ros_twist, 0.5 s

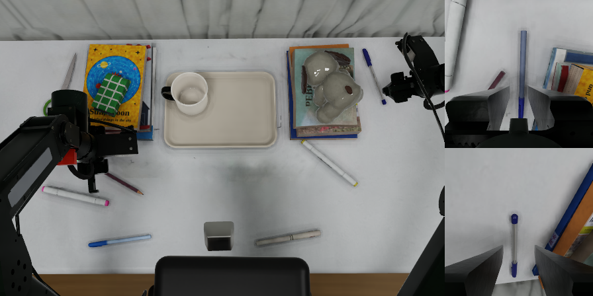R 508 -351 49, 24 32 -92, -29 92 25, 35. L 351 292 29, 10 2 -99, 98 16 10, 25. Camera 156 9 843, 26 2 -97, 2 -100 -1

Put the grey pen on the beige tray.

right_twist: {linear: {x: 0.000, y: 0.000, z: 0.000}, angular: {x: 0.00, y: 0.00, z: 0.00}}
right_gripper: {position: 0.034}
left_twist: {linear: {x: 0.003, y: 0.000, z: -0.027}, angular: {x: -0.02, y: -0.01, z: 0.00}}
left_gripper: {position: 0.024}
